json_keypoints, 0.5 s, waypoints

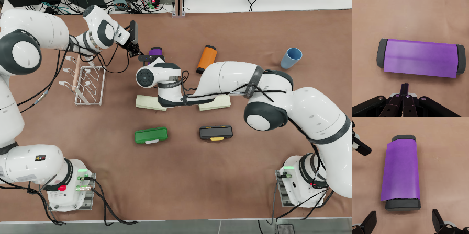R 513 142 43, 57 -2 -82, -2 -100 1, 88. L 638 225 55, 2 -50 -87, -100 -6 1, 0. Camera -97 36 1024, 35 0 -94, -1 -100 -1
{"right": {"points": [445.0, 144.7, 141.6, 513.7, 196.2, 41.8, 511.9, 88.0, 43.4]}, "left": {"points": [636.1, 284.1, 159.1, 628.3, 224.1, 54.9, 648.5, 225.2, 54.7]}}

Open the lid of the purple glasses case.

{"right": {"points": [449.1, 150.5, 144.4, 520.6, 203.0, 47.1, 518.9, 94.8, 47.7]}, "left": {"points": [638.6, 282.5, 161.3, 631.4, 220.1, 58.6, 651.4, 221.1, 58.6]}}
